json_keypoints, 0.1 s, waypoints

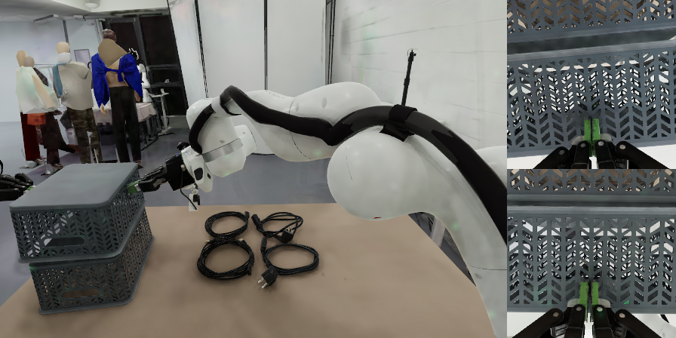R 535 264 247, -12 93 -35, -99 -12 2, 0. L 503 496 253, 11 -93 -35, 99 12 -1, 0. Camera -151 -78 554, 93 2 -36, 1 -100 -3
{"right": {"points": [549.0, 152.3, 288.7, 544.6, 265.1, 246.8, 524.7, 262.7, 247.2]}, "left": {"points": [490.2, 607.7, 295.3, 513.3, 497.2, 253.3, 493.4, 494.8, 253.5]}}

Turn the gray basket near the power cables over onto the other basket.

{"right": {"points": [544.0, 160.7, 258.9, 538.5, 274.1, 218.9, 518.7, 271.6, 219.3]}, "left": {"points": [493.5, 598.6, 264.9, 514.8, 487.2, 224.4, 495.0, 485.1, 224.7]}}
